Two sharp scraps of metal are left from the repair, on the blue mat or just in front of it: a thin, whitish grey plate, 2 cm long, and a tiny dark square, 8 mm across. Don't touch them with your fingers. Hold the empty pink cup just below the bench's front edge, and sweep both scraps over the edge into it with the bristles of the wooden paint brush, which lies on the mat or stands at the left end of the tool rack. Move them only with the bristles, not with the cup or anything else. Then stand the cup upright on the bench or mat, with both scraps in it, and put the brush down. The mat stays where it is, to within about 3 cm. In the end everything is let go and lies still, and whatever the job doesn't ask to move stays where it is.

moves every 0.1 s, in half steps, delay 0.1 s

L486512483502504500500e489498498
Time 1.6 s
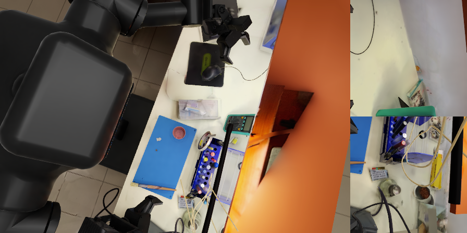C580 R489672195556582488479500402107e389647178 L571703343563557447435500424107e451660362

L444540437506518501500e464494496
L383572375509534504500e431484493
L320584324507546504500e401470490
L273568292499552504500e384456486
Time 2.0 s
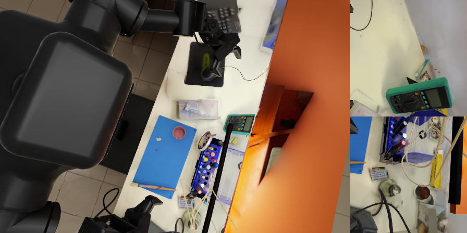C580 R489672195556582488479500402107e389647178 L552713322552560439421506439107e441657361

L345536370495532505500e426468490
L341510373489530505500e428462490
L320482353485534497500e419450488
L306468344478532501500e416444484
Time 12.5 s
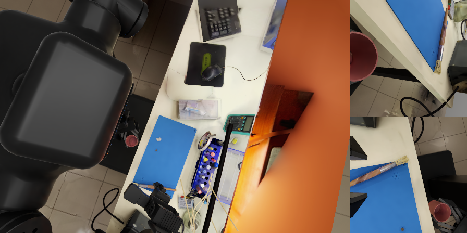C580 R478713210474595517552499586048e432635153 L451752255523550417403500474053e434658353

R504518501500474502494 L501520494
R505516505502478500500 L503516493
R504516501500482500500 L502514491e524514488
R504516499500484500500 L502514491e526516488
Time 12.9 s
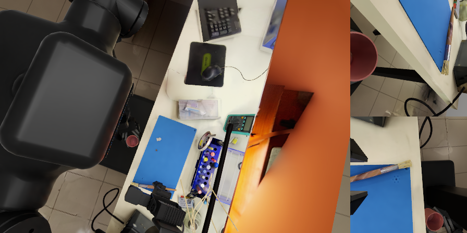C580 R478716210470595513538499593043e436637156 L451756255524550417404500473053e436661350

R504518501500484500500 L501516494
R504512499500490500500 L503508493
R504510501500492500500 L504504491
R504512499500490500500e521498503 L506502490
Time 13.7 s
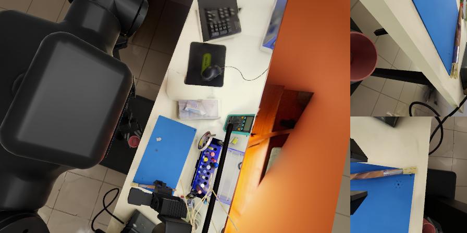C580 R479721209468594509523499597043e443639158 L453761255524550417404500473053e441664347

R504510501500494500500 L506498490
R504508501500494500500 L508498492
R502508501500494500500 L506496492
R502508500500494500500 L504496493
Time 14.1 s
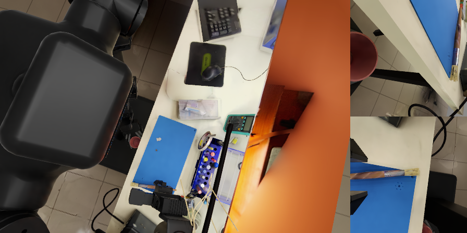C580 R480723209468594508520499598043e445640159 L454761254523550417404500474053e443665347

R502508501 L506496492
R502506501500496500500 L506498492
R502506501 L507498494e515504503
R502504500500496500500 L504496493e515504505
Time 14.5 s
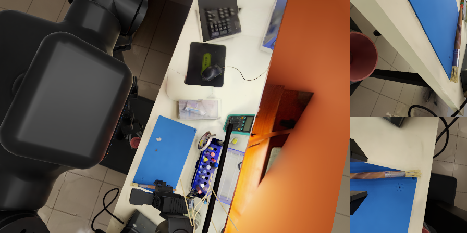C580 R480724209467594507517499599043e446641160 L455761254523550417404500473053e444665347

R502504500 L503496493
R502504500500496500500 L504494493
R502506501 L504494493
R502506501500496500500 L504496493
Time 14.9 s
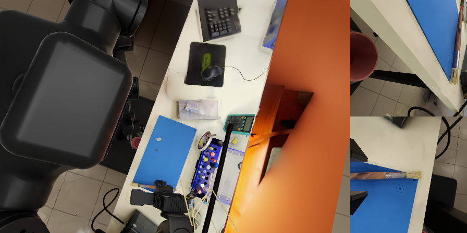C580 R480725209467594506515499599043e447641161 L456761254523550417404500474053e446665347

R500504502 L504496493
R500504502500496500500 L507496494
R502506500 L506496492
R502506500500496500500 L506496492
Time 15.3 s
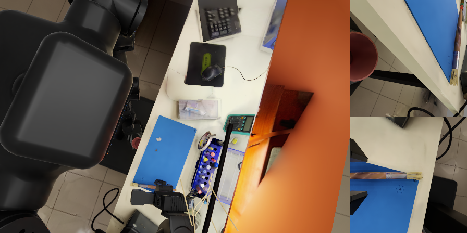C580 R481726209467594505512499599043e448641162 L456761253523550416403500474053e446665347

L505496495
L503496495e511502504
L503496495e511502504
L499496496
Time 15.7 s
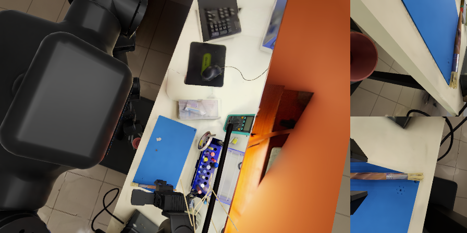C580 R481726209467594505511499599043e448642162 L457761253523550416404500473053e447666347

hold
hold
hold
hold
hold
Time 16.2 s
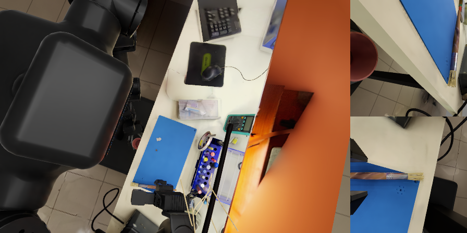C580 R481726209467594505511499599043e448642162 L457761253523550416404500474053e447666347

hold
R496508501500500502495
R492514500500500500495
R490514500
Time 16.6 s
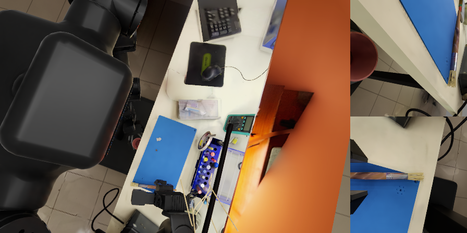C580 R480728209467594505511499599039e448642162 L457761253523550416404500474053e448666347

R488514501
R491514498
R491514498
R492512500
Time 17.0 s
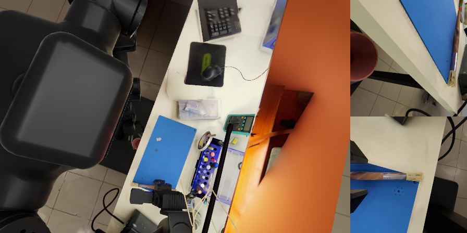C580 R479730209467594505511499599038e447643163 L457761253523550416404500474053e448666347

R492510502
R492510502
R494510499
R494508499
